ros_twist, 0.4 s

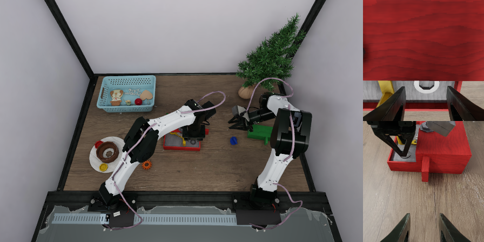R 325 -224 108, 0 83 -55, 100 0 -1, 28. L 277 -45 51, -1 0 -100, -4 -100 0, 40. Camera -168 -8 952, 52 2 -85, 0 -100 -2

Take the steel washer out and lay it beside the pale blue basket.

right_twist: {linear: {x: 0.000, y: 0.000, z: 0.000}, angular: {x: 0.00, y: 0.00, z: 0.00}}
right_gripper: {position: 0.028}
left_twist: {linear: {x: 0.000, y: 0.001, z: -0.001}, angular: {x: 0.00, y: -0.01, z: 0.00}}
left_gripper: {position: 0.040}
